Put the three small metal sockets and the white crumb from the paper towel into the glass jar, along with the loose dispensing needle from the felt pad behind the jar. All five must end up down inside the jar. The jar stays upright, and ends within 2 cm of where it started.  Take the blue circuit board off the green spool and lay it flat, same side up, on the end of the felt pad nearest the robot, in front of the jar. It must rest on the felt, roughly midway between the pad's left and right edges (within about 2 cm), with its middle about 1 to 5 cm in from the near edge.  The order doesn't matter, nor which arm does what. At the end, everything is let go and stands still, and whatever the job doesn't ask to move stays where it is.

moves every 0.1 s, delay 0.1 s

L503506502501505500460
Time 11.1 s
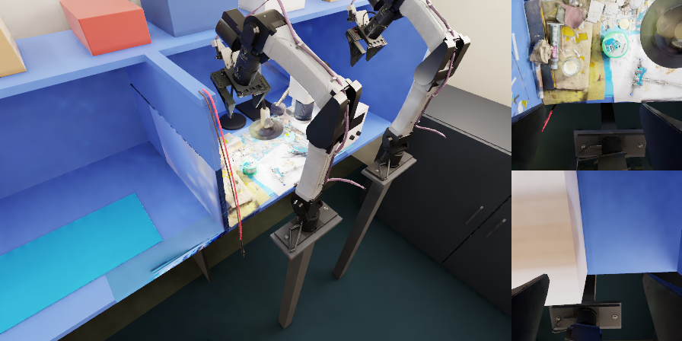C544 R602603504470586540580500559087 L494605421471587539580500559087

L505512503502510500460
L508521506504517500477
L511524509506523500500
L511527509507526501500
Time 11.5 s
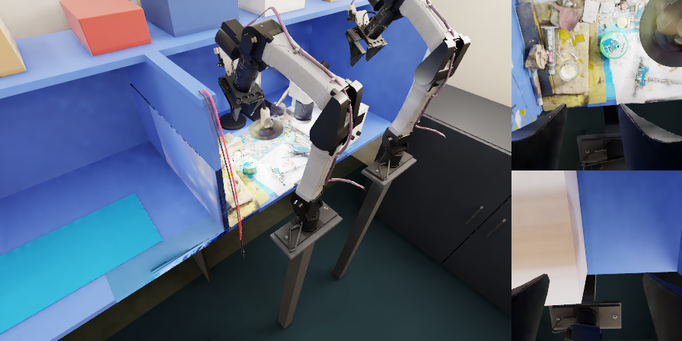C544 R602603504470586540580500559087 L494613423477587543587499550047

L509528510507528502500
L509529510508529503500
L508528510509530504500
L509528510509530504500
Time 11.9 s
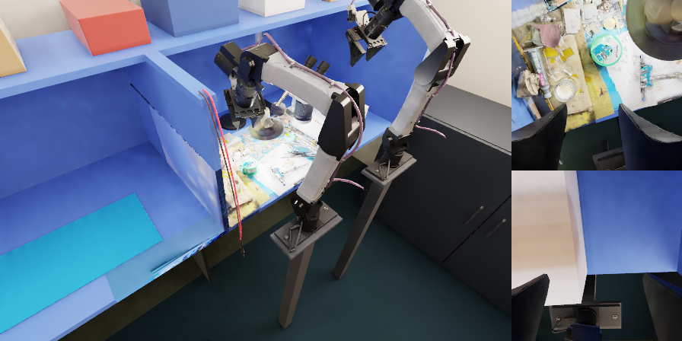C544 R602603504470586540580500559087 L496625426487585551597499526047

L509527511510530504500
L509526512511530503500
L508525512512530503500
L507525513513531503500
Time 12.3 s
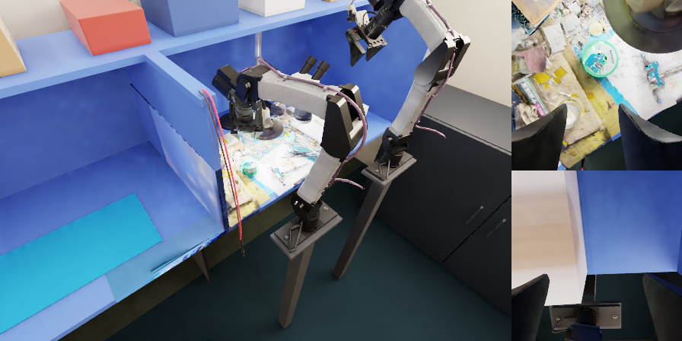C544 R602603504470586540580500559087 L498636428501582558600500499047

L507527514513531502500
L507529514513530501500
L507528514513530501500
L506526514514529500500
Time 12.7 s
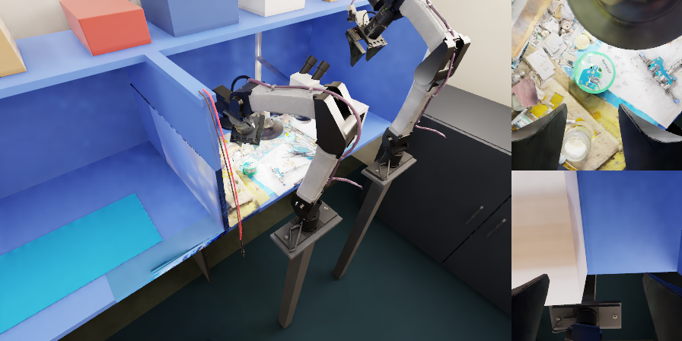C544 R602603504470586540580500559087 L499647430518577561596501472047

L504524513515528500500
L503516511514521500500
L501511511513519501500
L500507511512517501500
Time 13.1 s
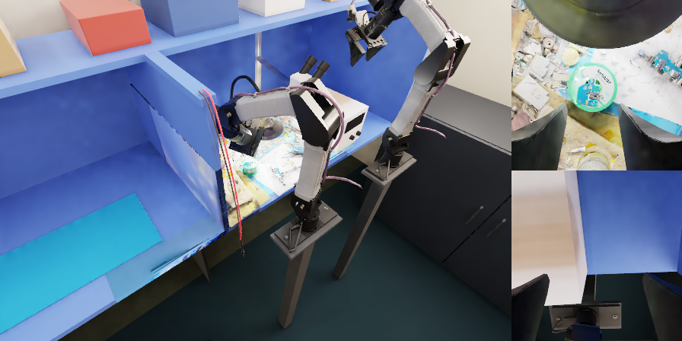C544 R602603504470586540580500559087 L500655432532572562587504451047

L497508510511515501500
L494503511511513502500
L493496511510509503500
L492494511509507503500
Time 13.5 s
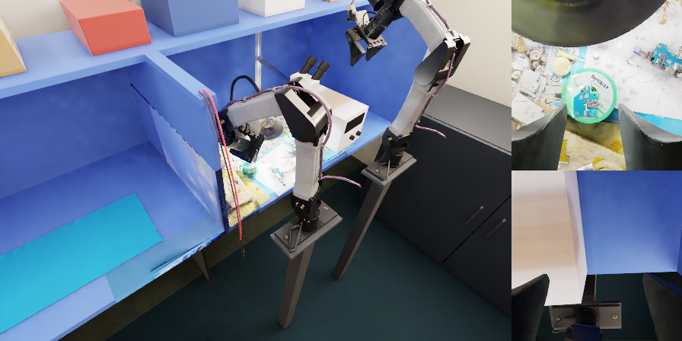C544 R602603504470586540580500559087 L501661432542569559579504439047

L491495509508505502500
L491497508506505501500
L492499507506505500500
L491497508506504501500
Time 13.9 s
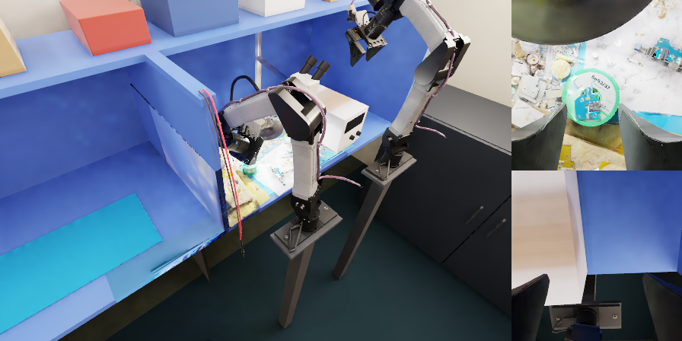C544 R602604504470586540580500559087 L501663432545569557576505435047

L491494508506502501500
L492491508506501501500
L492490508505500501500
L493491508505500501500
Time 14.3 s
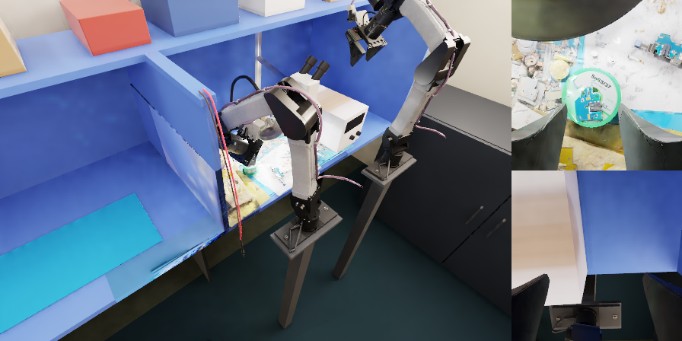C544 R602604504470586540580500559087 L500664432546568557574506433047

L493491508505500501500
L495493506504499500500
L497496504503499499500
L499498502
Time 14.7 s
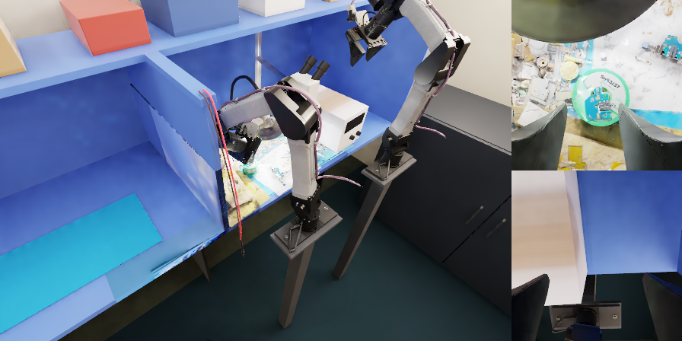C544 R602604504470586540580500559087 L498662434545567559574509434047

hold
hold
hold
hold
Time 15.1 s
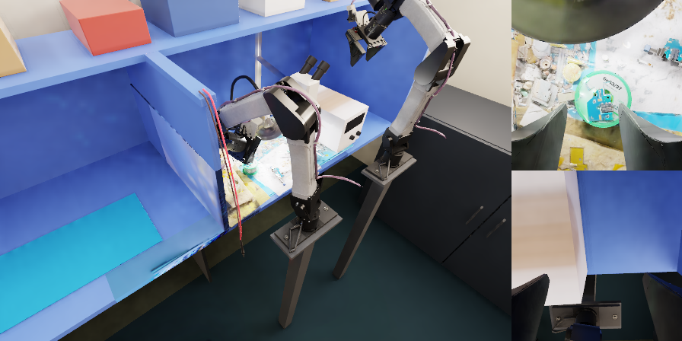C544 R602604504470586540580500559087 L498661434545566560575509434047

L499505500499494499500
L498510500499489497500
L502510498498489495500
L511511493495492492500
L511509494496495493500
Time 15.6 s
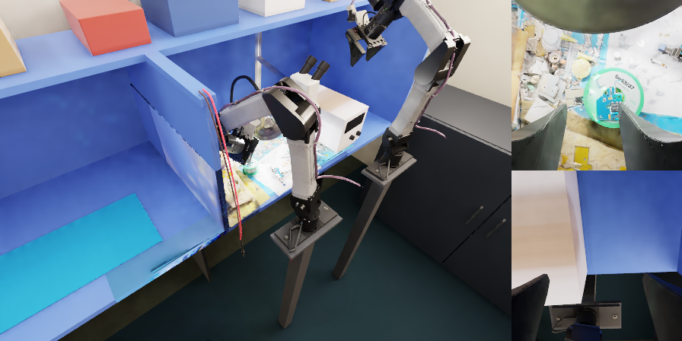C544 R602604504470586540580500559087 L496664435541566563580508440047

L509509495497497495500
L510511495497498495500
L510513495496499494500
L510516494495499493500
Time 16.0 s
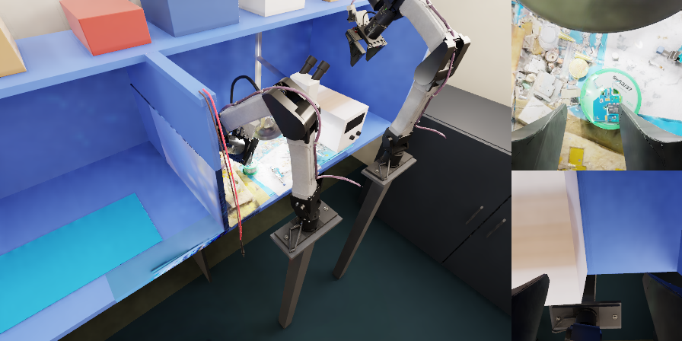C544 R602604504470586540580500559087 L496664435541565563580506441047

L510516494495499493500
L509512495497499495500
L508511494496499497500
L507511493495499497500
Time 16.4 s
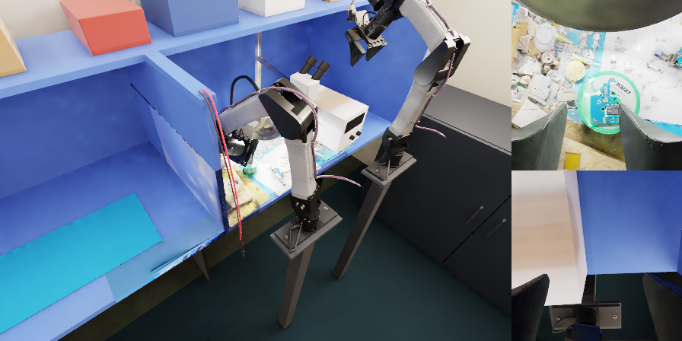C544 R602604504470586540580500559087 L497665436543564564581504441047

L508511493495499497500
L508511493495499497500
L508511493496500497500
L506511493496500498500
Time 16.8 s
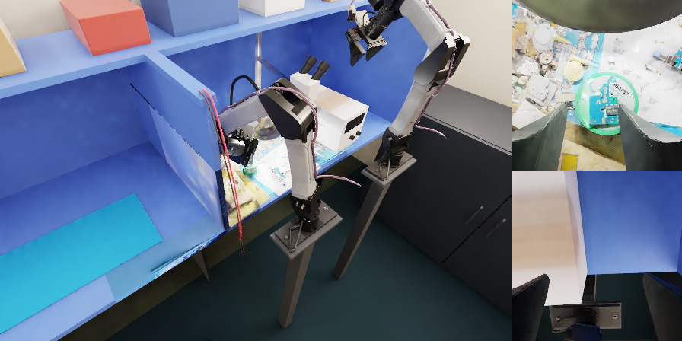C544 R602604504470586540580500559087 L498666436544563564581502442047

L506511493496500499500
L505510493496500499500
L504510493495501500500
L503510493495501500500
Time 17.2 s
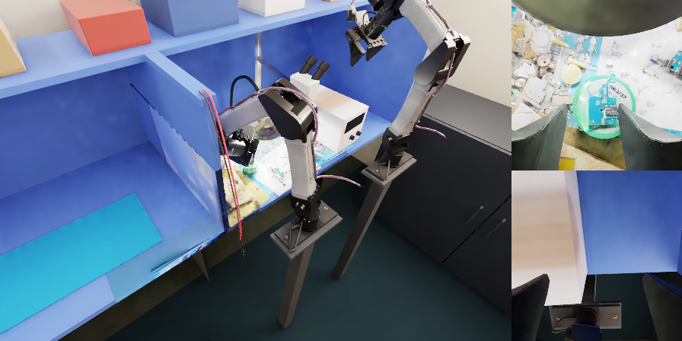C544 R602604504470586540580500559087 L498666436544562565582501442047

L503510493495501500500
L501503494496501503500
L500496495498501506500
L503496495498502505500
L505496496497502504500
L503496498498502504500
L502496498499502504500
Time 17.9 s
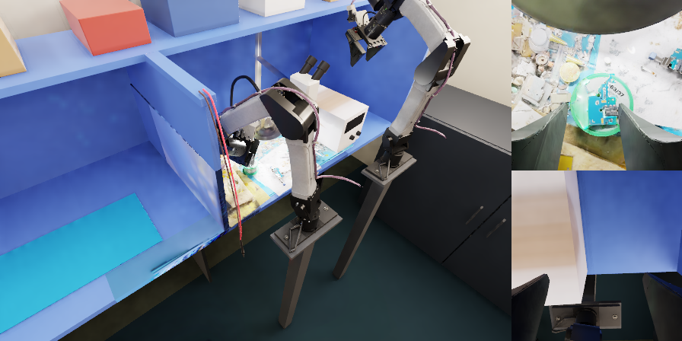C544 R602604504470586540580500559087 L499666435544563564582502442047

L502496498499502504500
L502496498499502504500
L502496498499502504500
L502496498499502504500
L502496499499501503500
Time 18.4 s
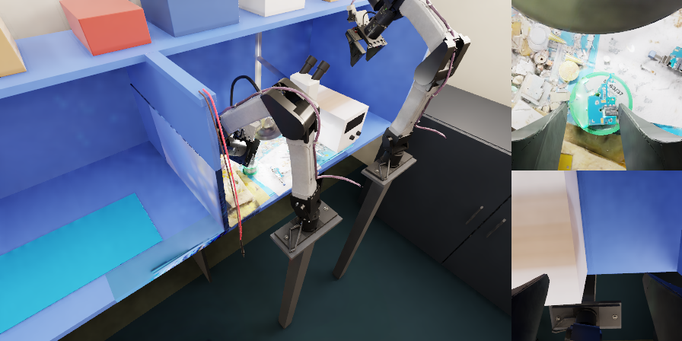C544 R602604504470586540580500559087 L499666434543565563581502442047

L501496501
L501496502
L501497503
L501497503
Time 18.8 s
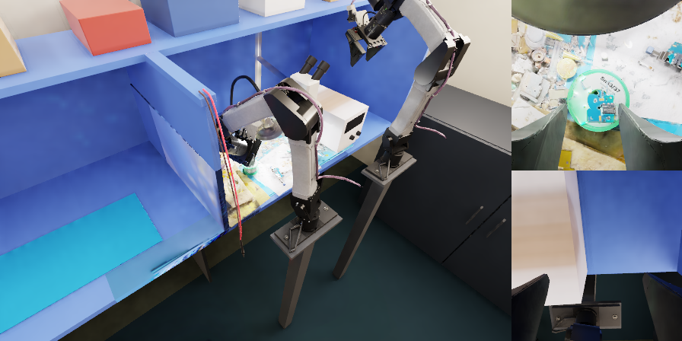C544 R602604504470586540580500559087 L499665434542567562581504441047

L501498502
L500498502
L500498502
L500499502
L500499502
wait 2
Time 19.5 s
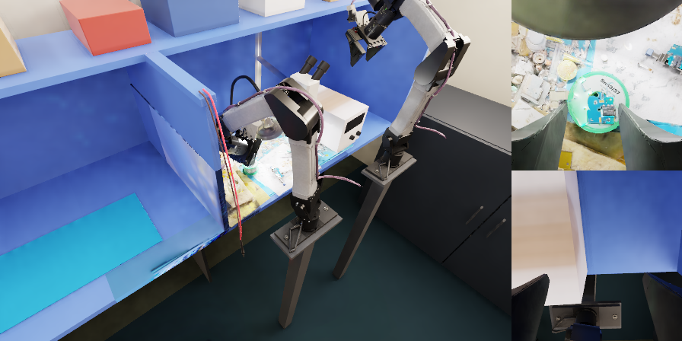C544 R602604504470586540580500559087 L499665434542566562581504441047

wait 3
L500499498
L500498497500499499500
L500501497500499498500
L500505497499500497500
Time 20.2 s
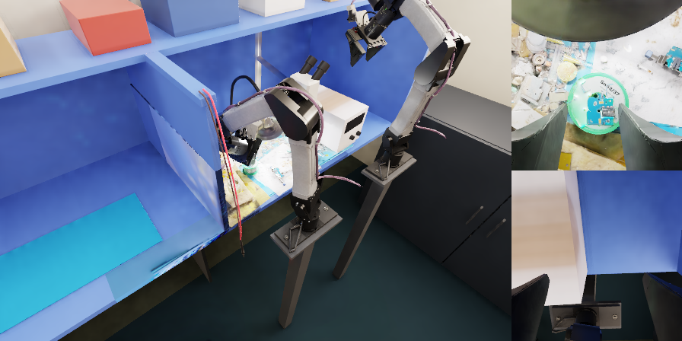C544 R602604504470586540580500559087 L500665434543565562581503441047

L500505498
L500508498498500497500
L500511498498500496500
L500514497497500496500
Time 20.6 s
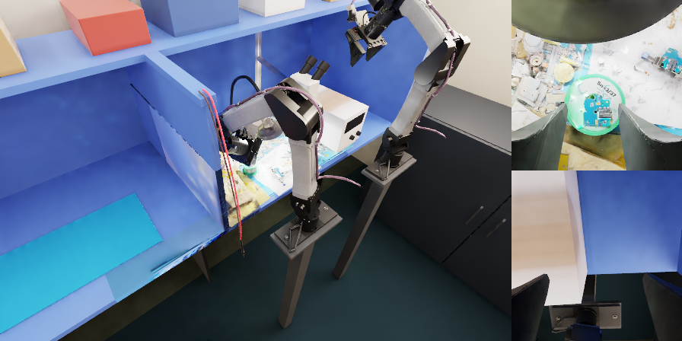C544 R602604504470586540580500559087 L500665434544565562581501441047

L500513497497500496500
L500510498498500497500
L499508498
L499507498
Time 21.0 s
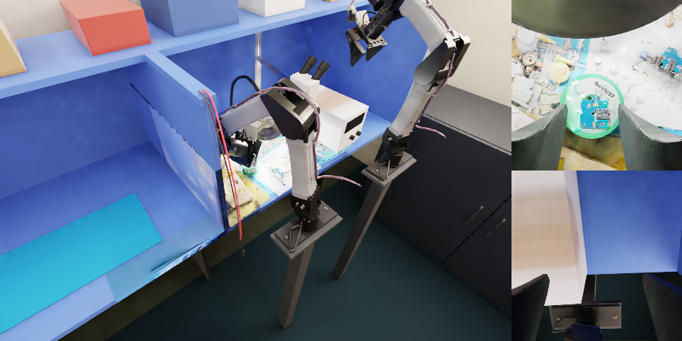C544 R602604504470586540580500559087 L501667434545565561581499441047

L499507498
L499507498
L499506498
L498506497
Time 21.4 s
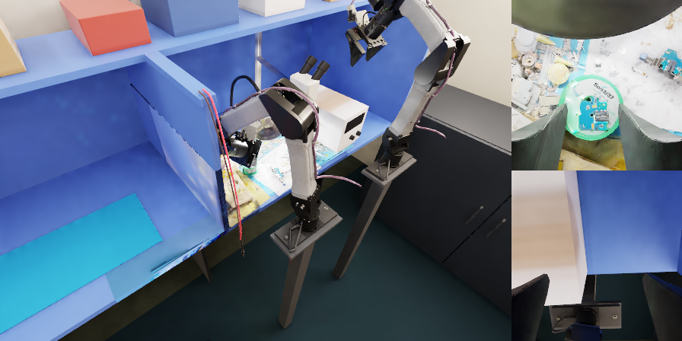C544 R602604504470586540580500559087 L501667434546564562581498441047

L498506497
L498505497
L498505496497501501500
L498505496497501501500
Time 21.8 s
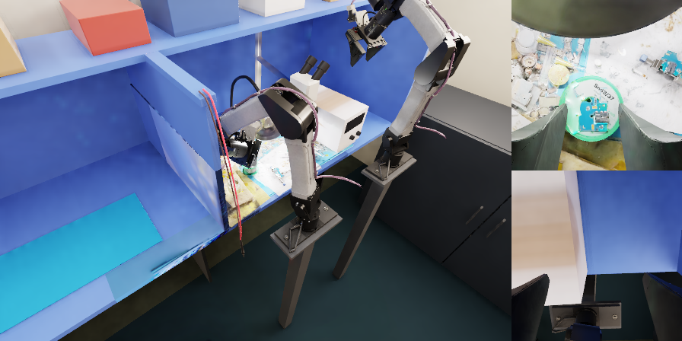C544 R602604504470586540580500559087 L501667434547563562581498442047

L498505497497501501469
L498505497497500501469
L498506496496500501482
L498505496496500501490
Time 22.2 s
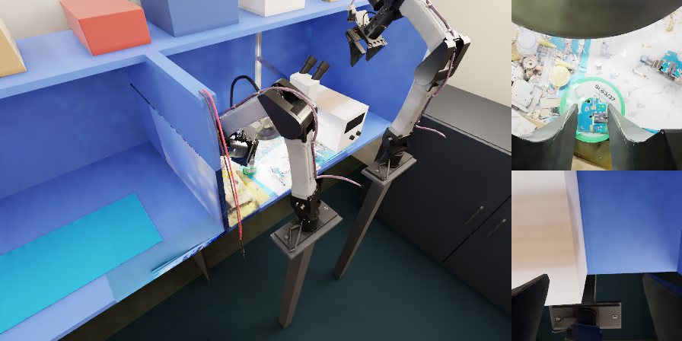C544 R602604504470586540580500559087 L501667435547562563581498441027

L498505496496500501490
L498505496496500501490
L496496497499499505490
L495487498502499509490
L496487497501499509490
L497488498501499507490
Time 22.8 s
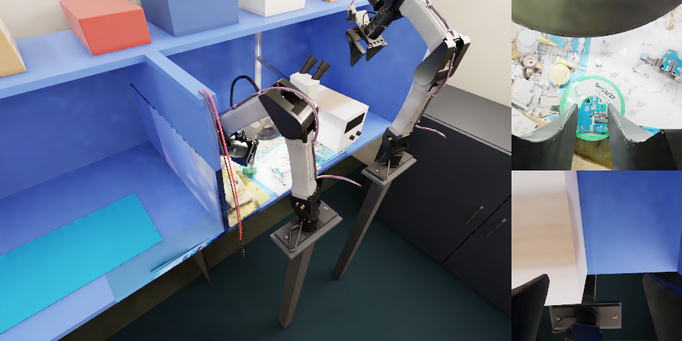C544 R602604504470586540580500559087 L500666434545565562581501441027

L498490500502499504490
L499491501503499503490
L499491502503499503490
L500491502503499503490
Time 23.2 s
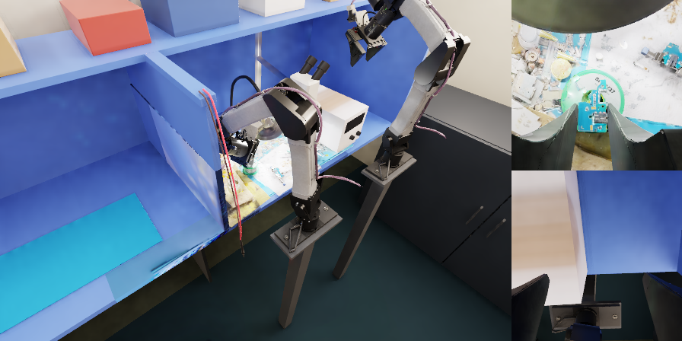C544 R602604504470586540580500559087 L500666433543566561581502441027

L500491502503499502490
L501494502
L501497502
hold
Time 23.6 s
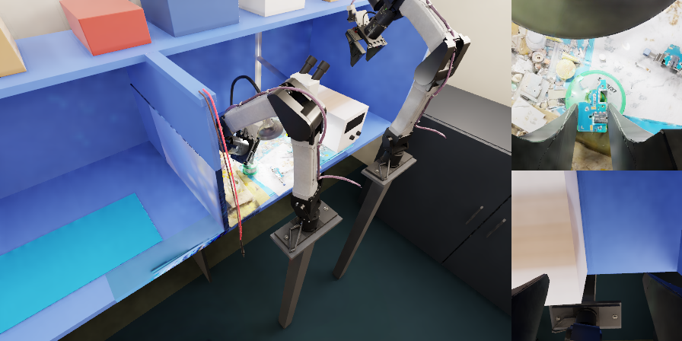C544 R602604504470586540580500559087 L500664434541566563581505442027

hold
L501499501
hold
hold
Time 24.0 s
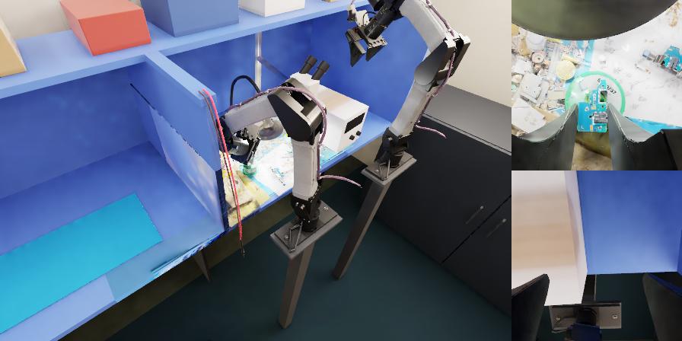C544 R602604504470586540580500559087 L500664434541566563581504442027

hold
hold
hold
L500500497498497501490
L501501494496494501490
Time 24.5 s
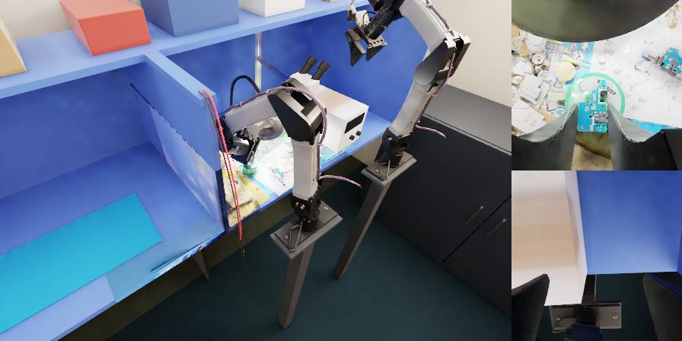C544 R602604504470586540580500559087 L500664434541565564582505442027

L503504488493487501490
L503509484489481500490
L504509483488477498490
L503507484488474497490
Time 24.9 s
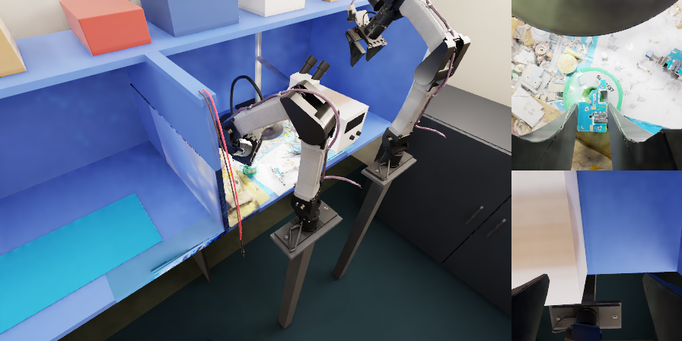C544 R602604504470586540580500559087 L500664431528568567589508455027

L502506485489472497490
L502506486490471496490
L502507486490471495490
L501507485490470495490
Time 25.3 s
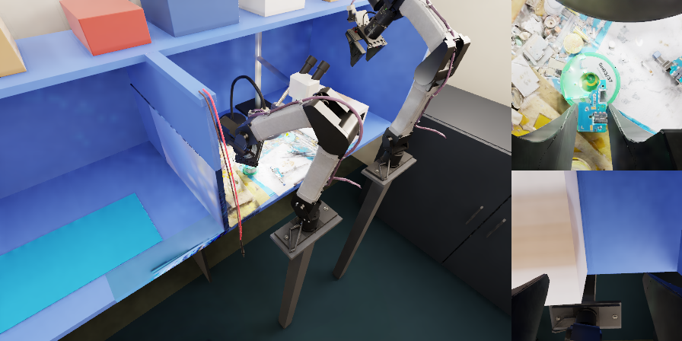C544 R602604504470586540580500559087 L500664428509571569598508479027

L500507484491470495490
L499506484492470495490
L498506484492470495490
L498506484493470496490
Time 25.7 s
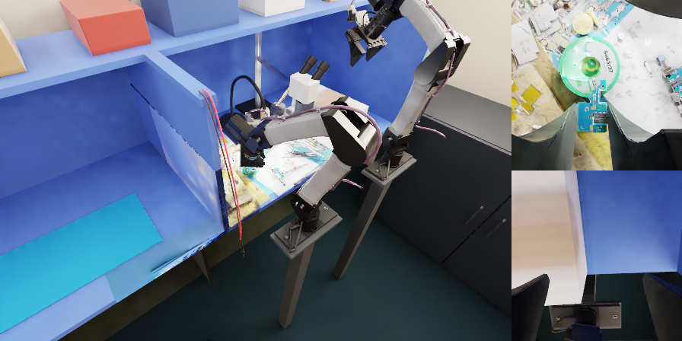C544 R602604504470586540580500559087 L501664425493574567600504506027

L496505483493469497490
L496504482494469497490
L494503482495469497490
L494502482495469497490
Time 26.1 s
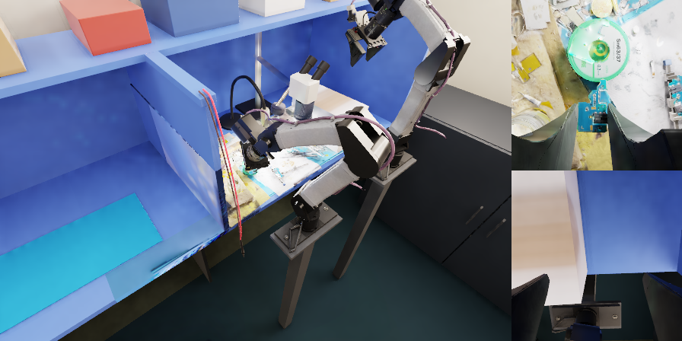C544 R602604504470586540580500559087 L501664421478576561595502532027

L493501482496469498490
L494501481496468498490
L494501479496468498490
L494501478497468498490
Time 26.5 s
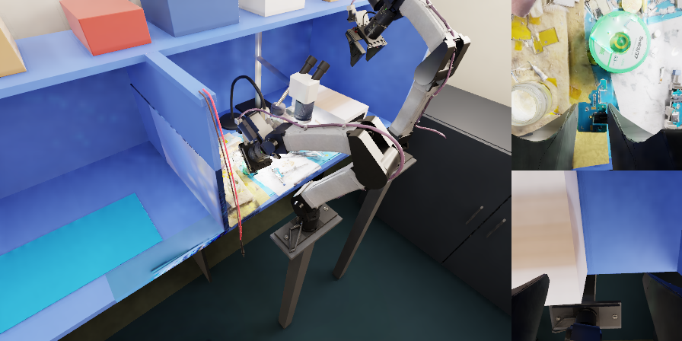C544 R602604504470586540580500559087 L500662417464577553582500557027

L493499477497468499490
L493498477498468499490
L492497478498468500490
L491495479499468501490
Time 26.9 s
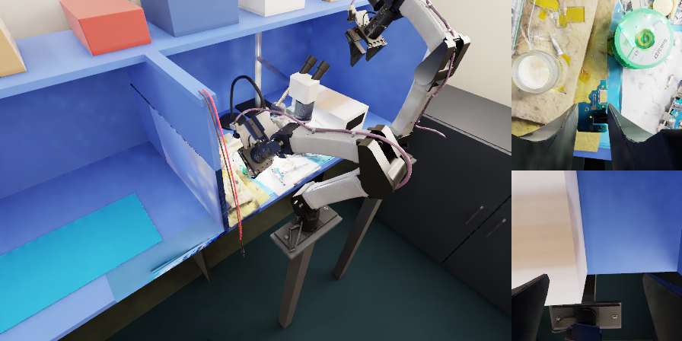C544 R602604504470586540580500559087 L500660412452577543564497577027

L490492479499469502490
L488489480500468504490
L486486481500468505490
L485483482501468506490
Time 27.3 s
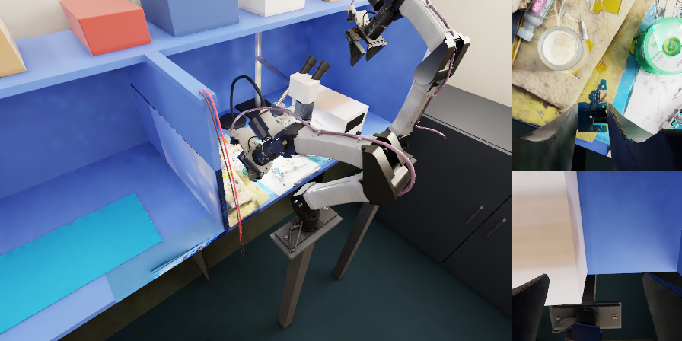C544 R602604504470586540580500559087 L500660407444578529541496591027

L484482482501468507490
L482479484502468509490
L482481484502468509490
L483482483501468509490
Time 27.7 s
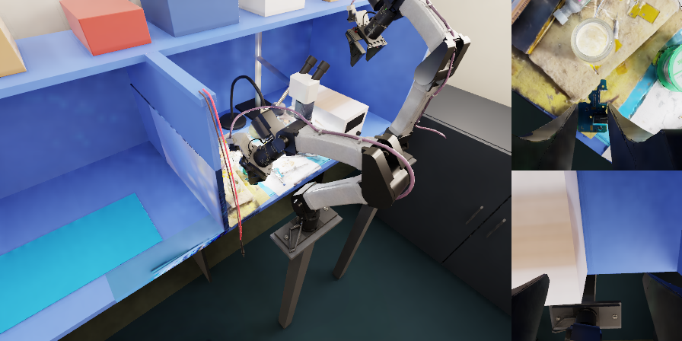C544 R602604504470586540580500559087 L499659402437577514515495599027

L483485484501468510490
L482486485500468511490
L482490485500467510490
L482491485499467511490
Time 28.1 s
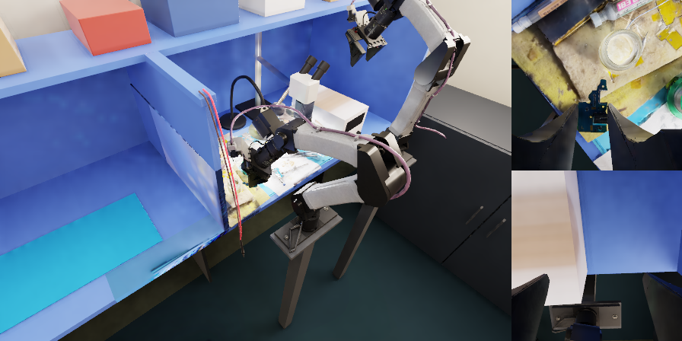C544 R602604504470586540580500559087 L498660397434575496487495599027

L481493487499468512490
L481495489499469513490
L480500491498469513490
L480504493498470513490
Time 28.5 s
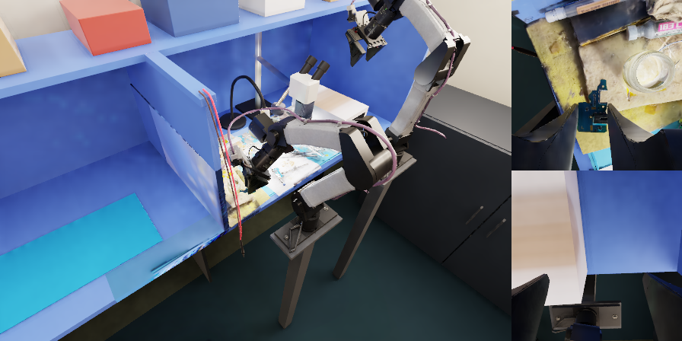C544 R602604504470586540580500559087 L496664393438574474460498591027

L481504497498474512490
L484503499499479510490
L485496501499486510490
L485495503499492508490
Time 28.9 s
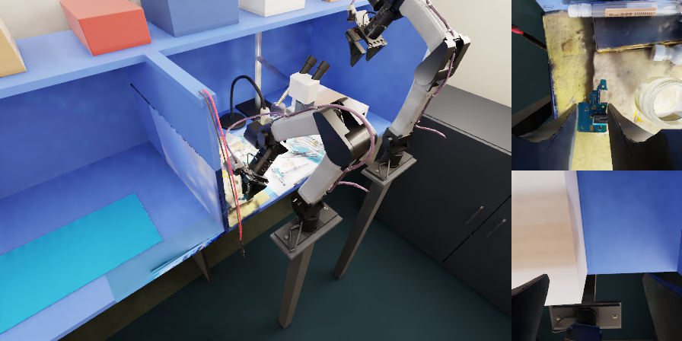C544 R602604504470586540580500559087 L495670392444573460440497580027

L485496505497496507490
L487498504495499505490
L487498505495500504490
L488497505496500504490
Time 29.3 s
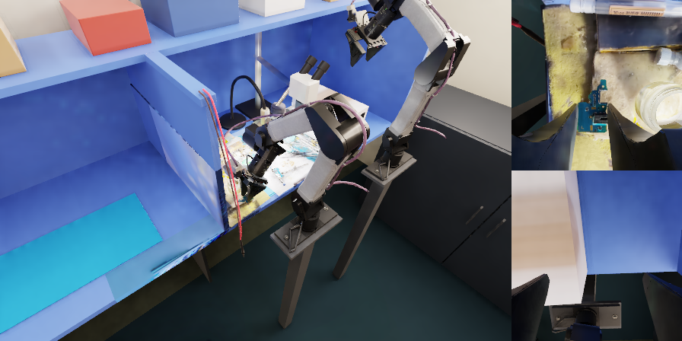C544 R602604504470586540580500559087 L495673392446573458438499578027

L488498505496501503490
L488498506496501503490
L489497505496501503490
L490497505496501503490
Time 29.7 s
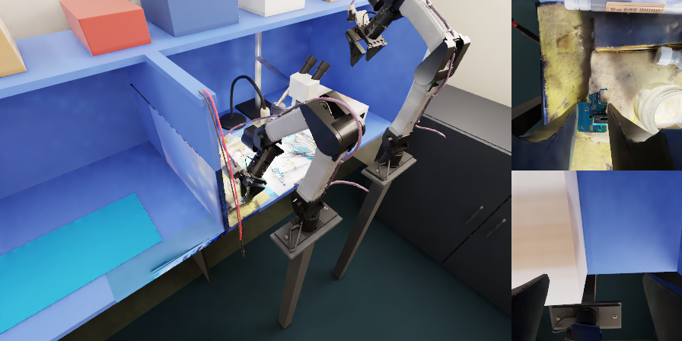C544 R602604504470586540580500559087 L494674393446573457438500578027

L490497504496501503490
L491497504497501503490
L492497504497501503490
L493497504497501503490
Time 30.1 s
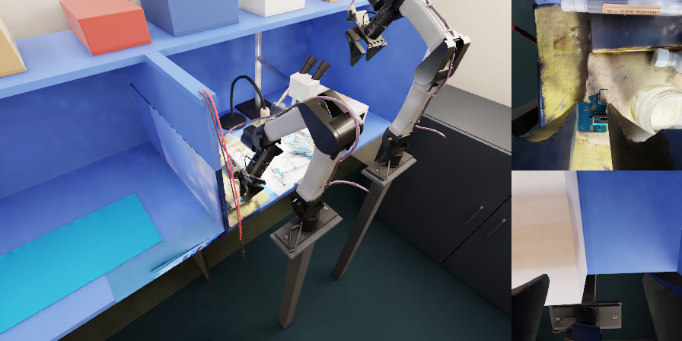C544 R602604504470586540580500559087 L494674393446572457438500578027

L493497503497501502490
L493497503497501502490
L494497503497501502490
L495497502
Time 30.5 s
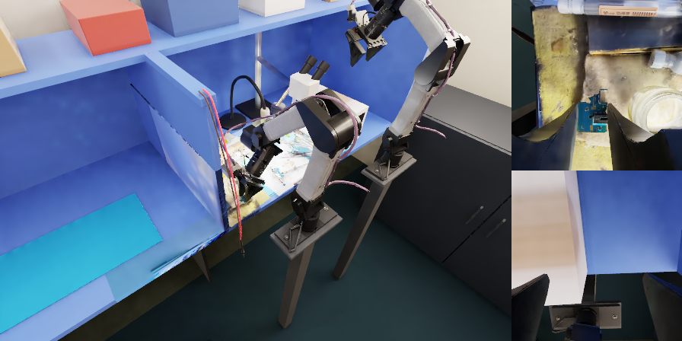C544 R602604504470586540580500559087 L493674394445571456438501579027

L497497501
L498497500
L498498500
L498498500
L498498500
L498498500
hold
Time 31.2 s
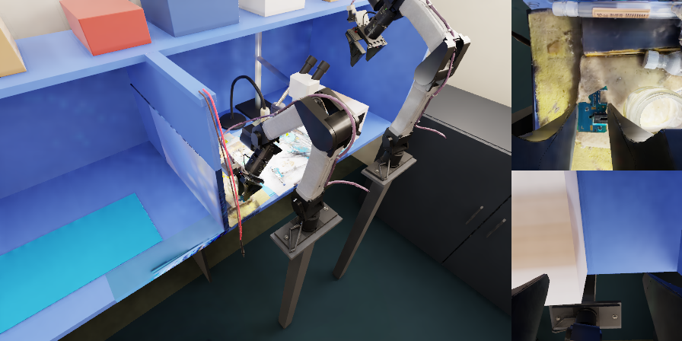C544 R602604504470586540580500559087 L492674394444570456439501579027

hold
hold
hold
hold
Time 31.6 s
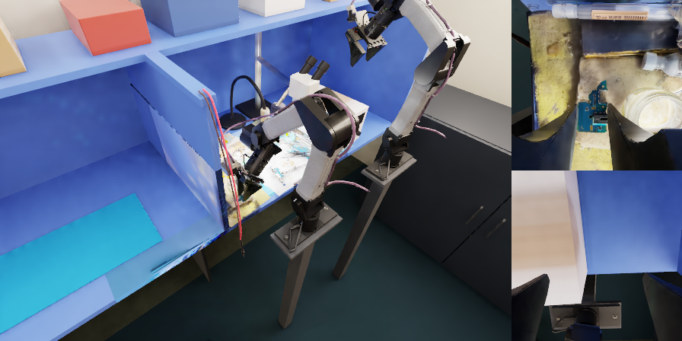C544 R602604504470586540580500559087 L492673394444570455439501579027

L499501501
L499503502501500500490
L499503502501500500514
L500502501501500500507
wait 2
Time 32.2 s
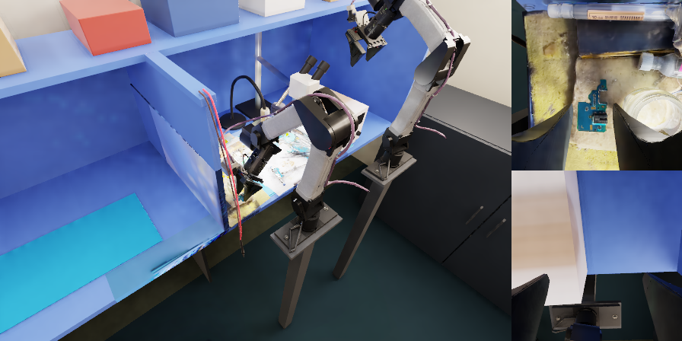C544 R602604504470586540580500559087 L491674395444570456439500579034

hold
hold
hold
L501497499501500501500
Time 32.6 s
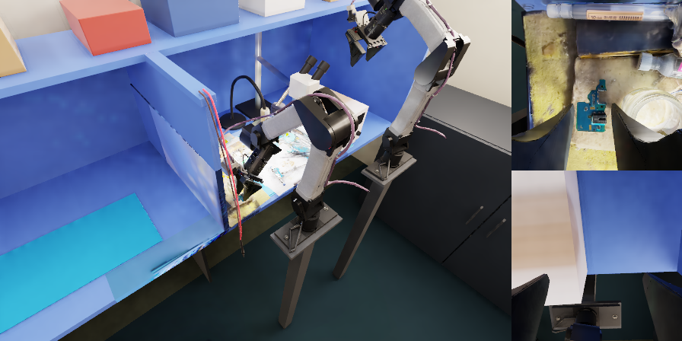C544 R602604504470586540580500559087 L491674395443570456439500579034

L501492499503500502500
L502483498505500504500
L502475497507500506500
L504476503507504501480
L505480509506509496480
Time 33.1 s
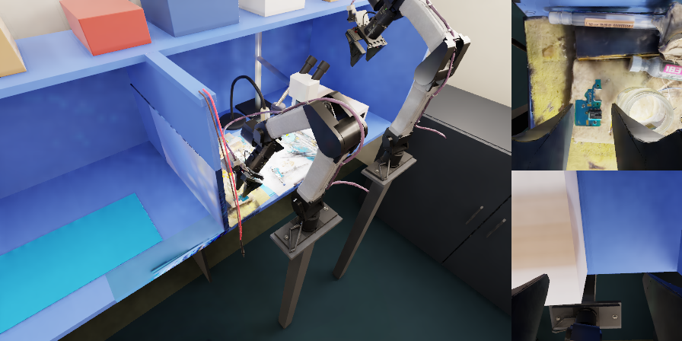C544 R602604504470586540580500559087 L491667395439569461439491579026

L506484514504515490489
L506483518503518487500
L505484519501521485500
L504485518500521485500
